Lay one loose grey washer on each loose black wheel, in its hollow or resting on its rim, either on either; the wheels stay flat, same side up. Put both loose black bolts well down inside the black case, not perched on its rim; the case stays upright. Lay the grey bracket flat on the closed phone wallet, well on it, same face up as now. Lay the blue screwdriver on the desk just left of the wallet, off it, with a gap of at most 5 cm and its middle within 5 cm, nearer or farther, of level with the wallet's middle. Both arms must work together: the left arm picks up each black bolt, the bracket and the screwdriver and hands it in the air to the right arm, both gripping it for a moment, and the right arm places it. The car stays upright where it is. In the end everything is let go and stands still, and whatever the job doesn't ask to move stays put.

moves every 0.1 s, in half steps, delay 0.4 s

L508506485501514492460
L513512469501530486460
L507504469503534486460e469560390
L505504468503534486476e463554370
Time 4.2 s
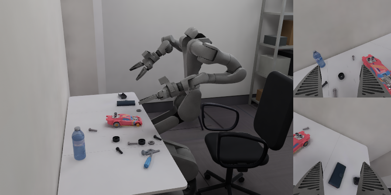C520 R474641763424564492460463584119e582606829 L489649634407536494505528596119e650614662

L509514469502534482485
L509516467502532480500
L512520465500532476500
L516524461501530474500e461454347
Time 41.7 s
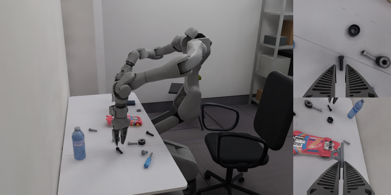C520 R441664702458575448416447491010e527617811 L461694587492599510581500558029e541568583

R506510497477518490492e534520505
R504510502475522487492e539522508
R505514511473526485492e545522509
R502516522471532485492e551520511
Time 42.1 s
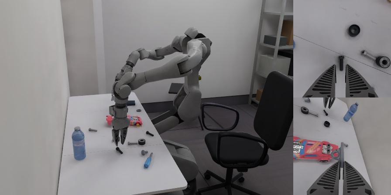C520 R441662701457570443414449501010e530619812 L461694587492599510581500558029e541568583

R500524538474536483492e557518514
R501530550474538481492e559516514
R502536564476542479492e563512514
R506544581480544478492e565508517
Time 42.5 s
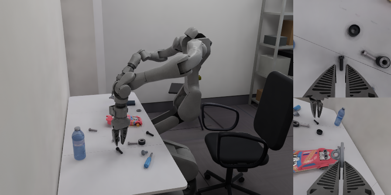C520 R440662702452562438413458525010e537622813 L461694587492599510581500558029e541568583

R511552596484546476492e565504517
R519560606486548475492e565498517
R529566613491548473492e564492519
R540570619495546473492e562488518
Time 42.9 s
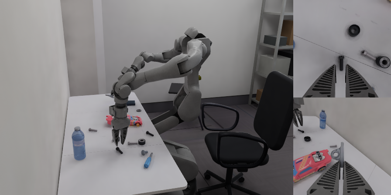C520 R438664713441557442421475556010e549625816 L461694587492599510581500558029e541568583

R548568621497544474492e560484518
R560568619499542472492e557482518
R567566613503540472492e549480515
R572560606505536474492e543478514
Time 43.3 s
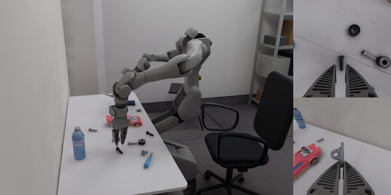C520 R440673735434562458442493581010e561624820 L461694587492599510581500558029e541568583

R571550596506530477492e539476514
R570544581506526477492e531478511
R565536569506522480492e525480509
R555526558506518484492e523484508
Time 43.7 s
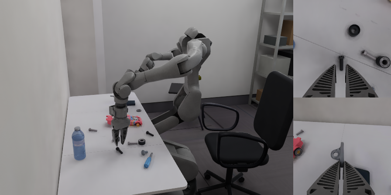C520 R450683758436573477469502595010e571620823 L461694587492599510581500558029e541568583

R544520541503512488492e516488506
R526512523503506492492e508492503
R515508510e502496502
R506502503
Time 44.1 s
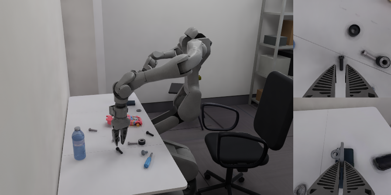C520 R462690774444582491487501599010e577616825 L461694587492599510581500558029e541568583

R504502502
R504502502
R504502502
R504502502
